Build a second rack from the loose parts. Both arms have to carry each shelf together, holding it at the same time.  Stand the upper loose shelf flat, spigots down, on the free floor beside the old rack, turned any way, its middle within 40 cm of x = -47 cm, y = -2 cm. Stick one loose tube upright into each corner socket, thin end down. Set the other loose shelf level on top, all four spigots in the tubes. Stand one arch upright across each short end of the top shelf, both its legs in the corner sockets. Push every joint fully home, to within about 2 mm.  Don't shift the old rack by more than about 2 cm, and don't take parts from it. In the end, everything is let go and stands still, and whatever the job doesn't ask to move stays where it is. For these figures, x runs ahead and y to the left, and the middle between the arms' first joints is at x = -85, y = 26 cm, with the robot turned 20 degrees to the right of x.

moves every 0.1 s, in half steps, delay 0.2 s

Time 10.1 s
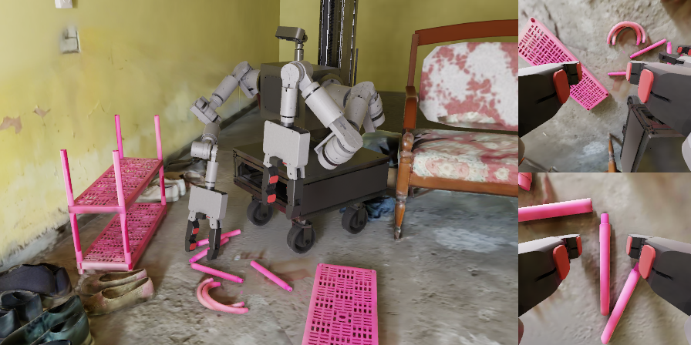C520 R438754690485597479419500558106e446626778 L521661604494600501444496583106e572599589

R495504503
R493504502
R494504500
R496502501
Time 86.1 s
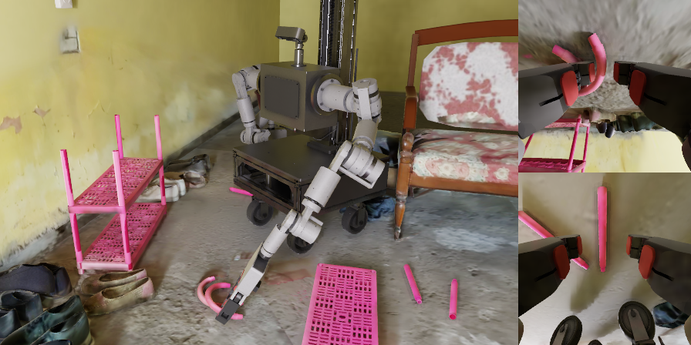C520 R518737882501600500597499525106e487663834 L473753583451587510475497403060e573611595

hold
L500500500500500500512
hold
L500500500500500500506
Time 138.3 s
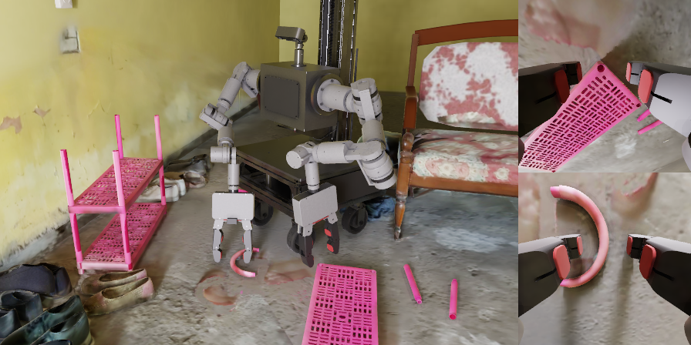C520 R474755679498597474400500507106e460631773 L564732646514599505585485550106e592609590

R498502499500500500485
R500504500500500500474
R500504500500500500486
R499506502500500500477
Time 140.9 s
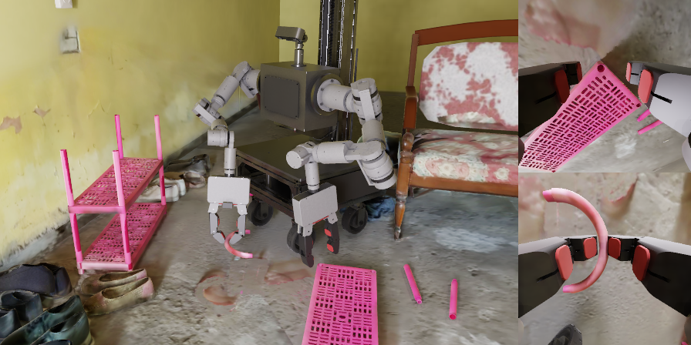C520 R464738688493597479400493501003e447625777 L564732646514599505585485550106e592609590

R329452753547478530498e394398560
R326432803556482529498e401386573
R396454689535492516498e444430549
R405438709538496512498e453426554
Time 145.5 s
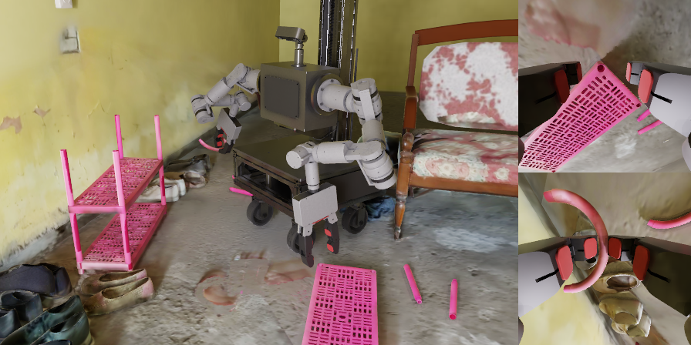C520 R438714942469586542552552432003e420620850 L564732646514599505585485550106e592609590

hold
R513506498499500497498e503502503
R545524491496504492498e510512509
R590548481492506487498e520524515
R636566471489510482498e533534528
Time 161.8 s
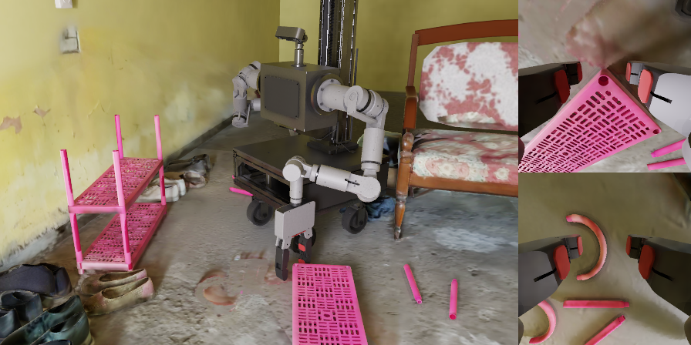C520 R573735890526596506526499403106e476633886 L537750647500600500577501564106e600651624

L499504497
L500504500
L500504500
L500504500
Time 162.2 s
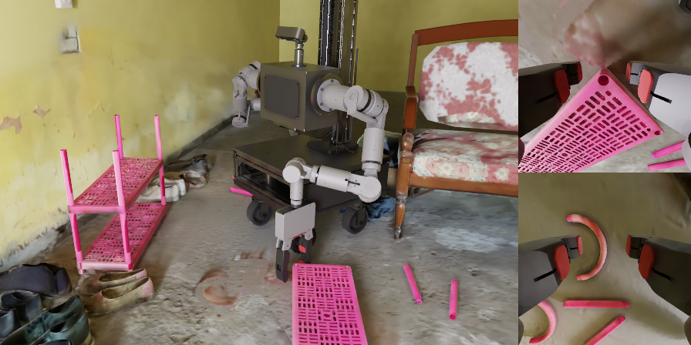C520 R573735890526596506526499403106e476633886 L538751646500600499577501564106e600651623

L500506500500502500500
L500504500
hold
hold
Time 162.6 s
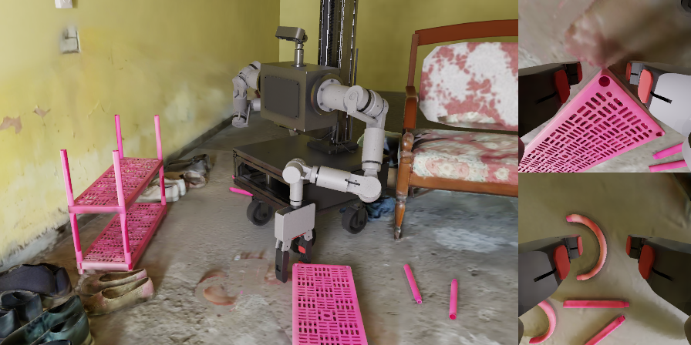C520 R573735890526596506526499403106e476633886 L537752646499600500577501563106e600651623

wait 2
L500502500500500500460
L500504500498500499460
L502504507500500500460
L501504504500500500460
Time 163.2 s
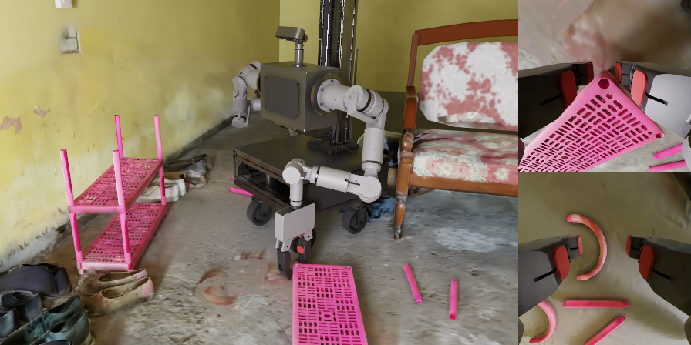C520 R573735890526596506526499403106e476633886 L537752647500600500578501563061e600651623

L502504501500500500486
hold
hold
hold
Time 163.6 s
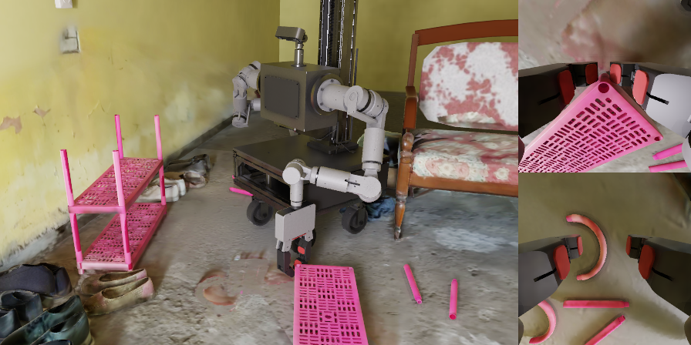C520 R573735890526596506526499403106e476633886 L538753647500600499578501563006e600651623

hold
hold
L489496494500498500498
L481494487501496498498
L484494491
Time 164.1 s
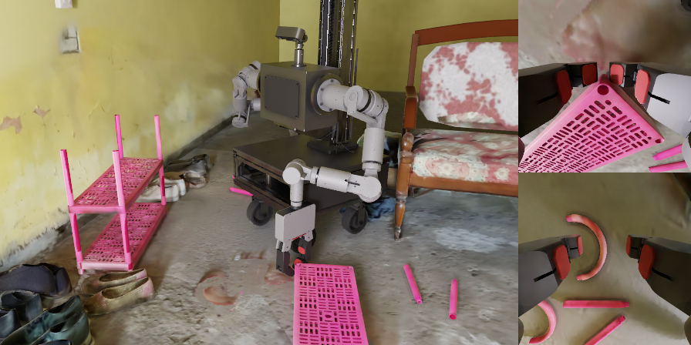C520 R573735890526596506526499403106e476633886 L538753647500600500578500563003e600651623

L482496492500496500498
L477498493500496500498
L473498493500494500498
L471498493500494500498
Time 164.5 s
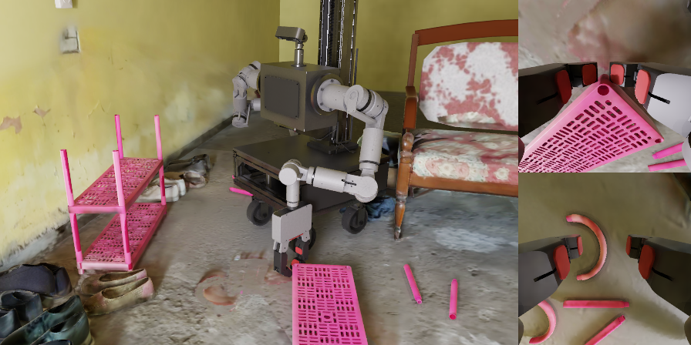C520 R573735890526596506526499403106e476633886 L534752645501600500576500565003e597651623

L471500493500494500498
L471500493500494500498
L478498497
L477498499500496500498
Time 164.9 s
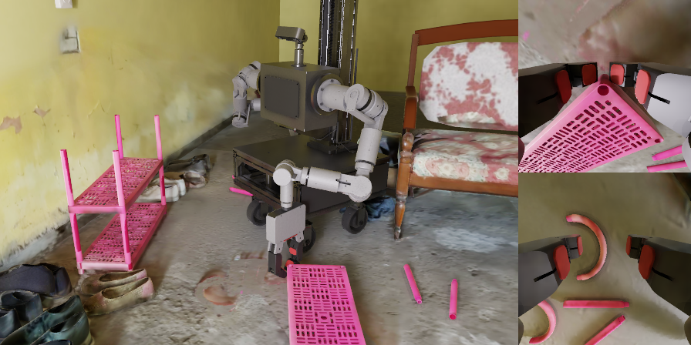C520 R573735890526596506526499403106e476633886 L529752643501600500573499568003e591650623

L473498500500494500498
L469498498499494502498
L469498498499494502498
L477500501
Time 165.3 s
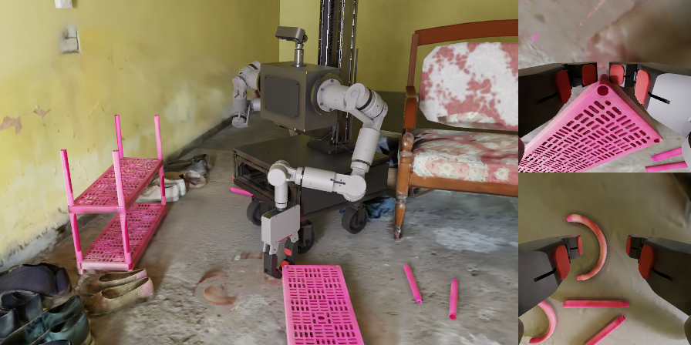C520 R573735890526596506526499403106e476633886 L524752642502600499571500570003e587650624

L476500503502494501498
L473498504
L469498505500494500498
L473498504
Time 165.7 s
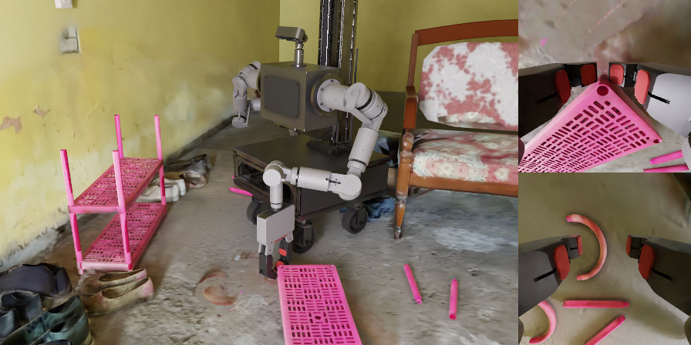C520 R573735890526596506526499403106e476633886 L519752642501600499568500573003e583649625

L473498506500496500498
L473498506500496500498
L468498508500496500498
L472498508500496500498
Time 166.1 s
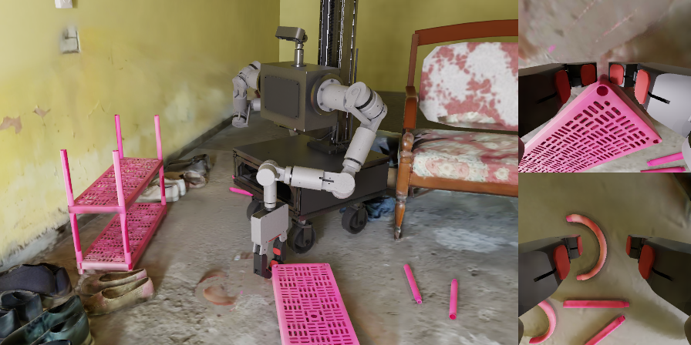C520 R573735890526596506526499403106e476633886 L514752643502600499566500575003e577648627

L472498508501496503498
L472498508502496501498
L474500510500496500498
L468496513
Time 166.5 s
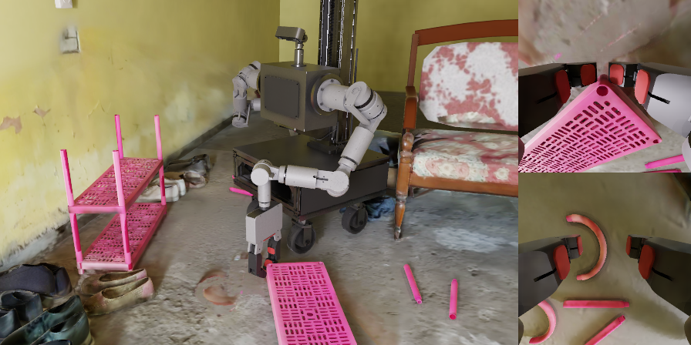C520 R573735890526596506526499403106e476633886 L508752644502600499564499577003e572647628

L476498509500496500498
L476498509
L473498512500496500498
L470498513
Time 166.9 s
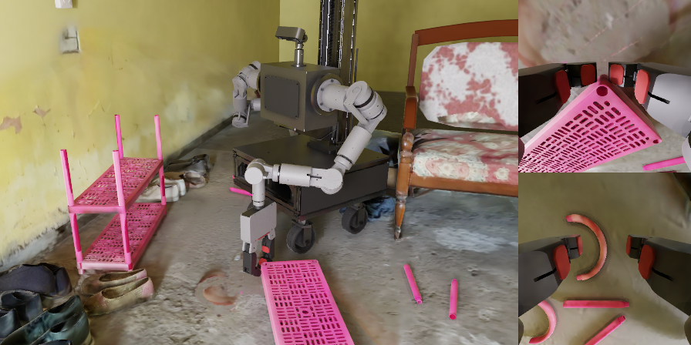C520 R573735890526596506526499403106e476633886 L503752646502600499562500579003e567646631

L470498513499496502498
L475498511
L477498512
L477498513500498500498e473482504
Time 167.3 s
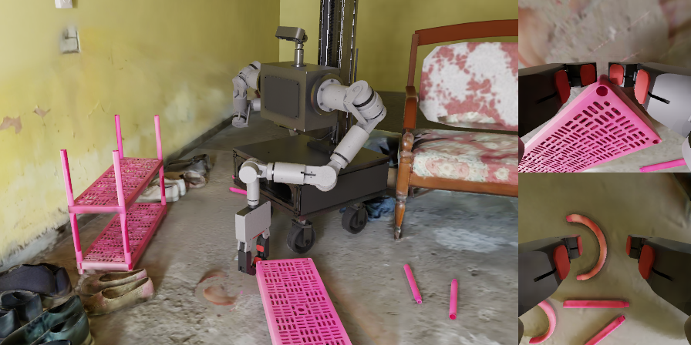C520 R573735890526596506526499403106e476633886 L498752648501600499560500580003e562644633

L474498515e472480503
L474498515502498501498
L485502508502498501540
L495506503500498500540
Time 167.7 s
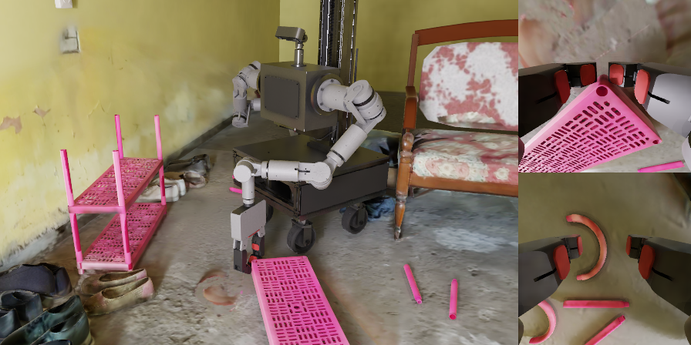C520 R573735890526596506526499403106e476633886 L493752651501600499558500581003e558641634

L499508502500500500540
L499506502500500500540
L500500500500500500540
L500496500500500500528
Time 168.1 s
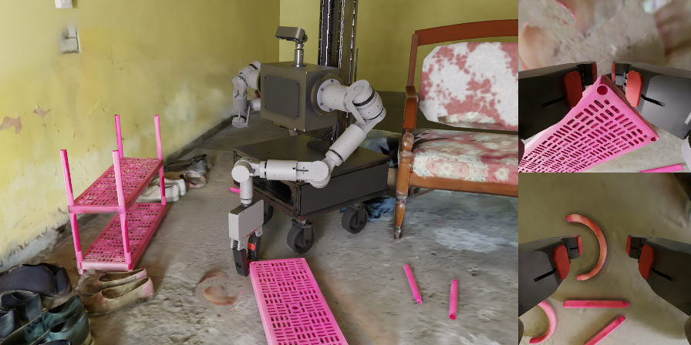C520 R573735890526596506526499403106e476633886 L491752652500600500558500582068e556641635

L500484500500500500514
L500472500
L499450502
L500434500
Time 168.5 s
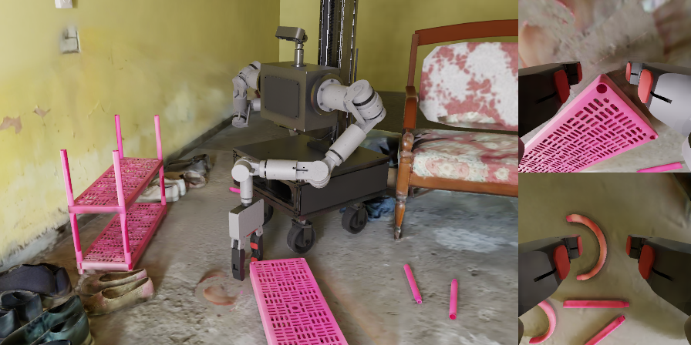C520 R573735890526596506526499403106e476633886 L492751652501600500558500581106e556640635

L500426500
L501426498
L500456500
L500488500
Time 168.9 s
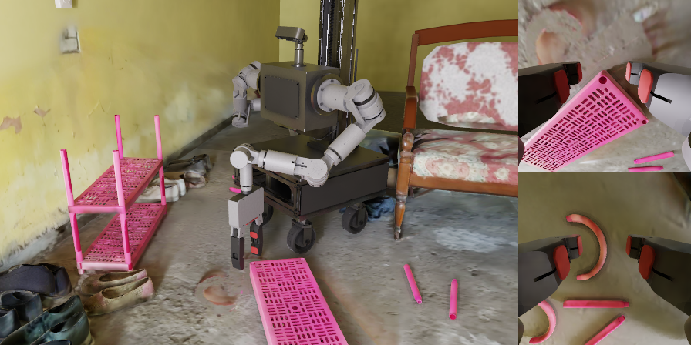C520 R573735890526596506526499403106e476633886 L491737652501600499558500581106e554638633

hold
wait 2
L506540496e515514501
L522612484500504500500e542538505
L533630483500506500500e551544506
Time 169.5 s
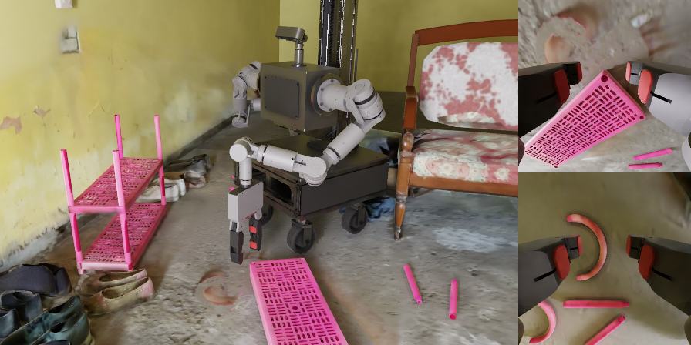C520 R573735890526596506526499403106e476633886 L490734652500600500558500581106e554637632

L525570489e528524503
L507516498
L496498501
hold
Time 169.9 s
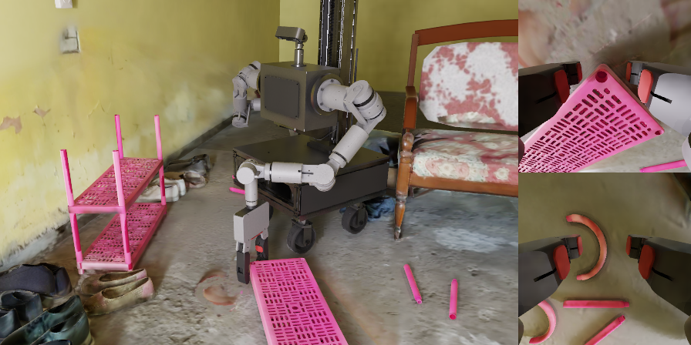C520 R573735890526596506526499403106e476633886 L497753648501600499560500580106e561643632

hold
L500502500500502500460
L500504500500502500460
L500506500500500500460
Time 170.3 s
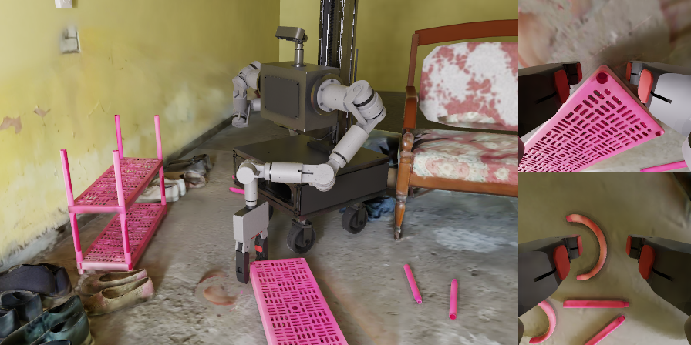C520 R573735890526596506526499403106e476633886 L496753649501600499560500580081e560643632

L500506500500500500460
L500504500500500500488
L500502500500500500482
hold
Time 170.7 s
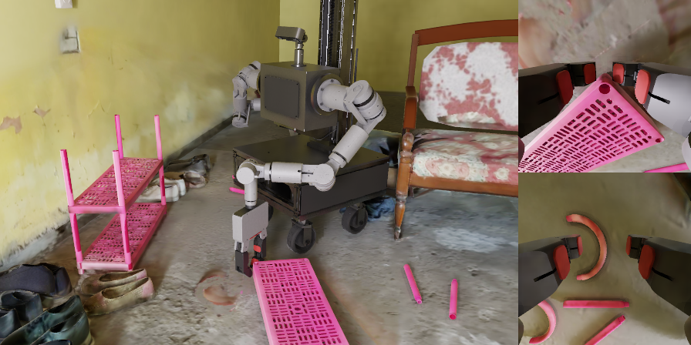C520 R573735890526596506526499403106e476633886 L495753649500600500560500580016e560643633

hold
hold
hold
L495496503
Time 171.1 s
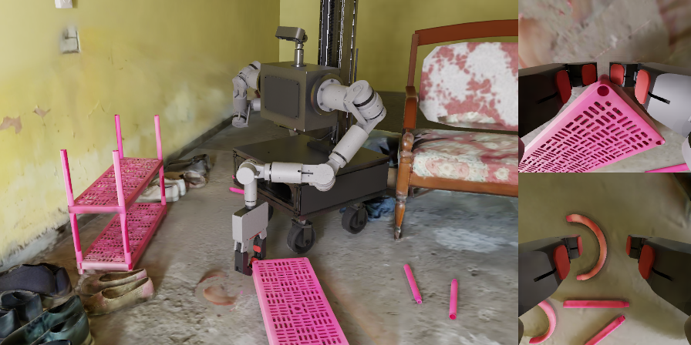C520 R573735890526596506526499403106e476633886 L495753649500600500560500580003e560643633

L489492507
L483494513500498500498
L477498513500496500498
L474498515
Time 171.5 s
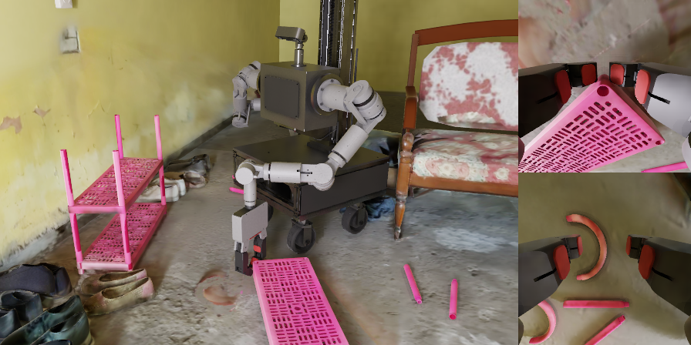C520 R573735890526596506526499403106e476633886 L495753649501600499560500580003e559642634

L474498517502496501498
L474498517
L474498517
L473498519500498500498
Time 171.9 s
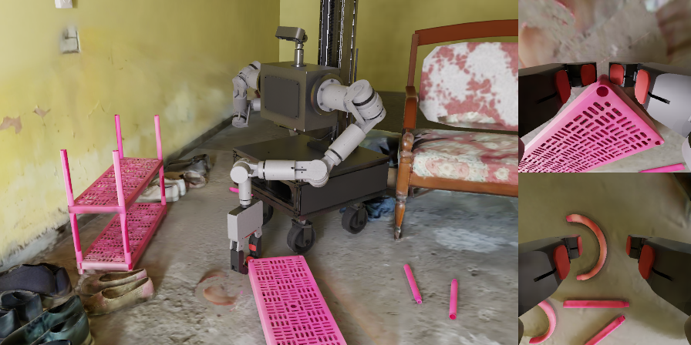C520 R573735890526596506526499403106e476633886 L490753652501600499559500581003e554640637

L475498517
L475496517499498502498
L475498517
L475498517500496500498e473476512
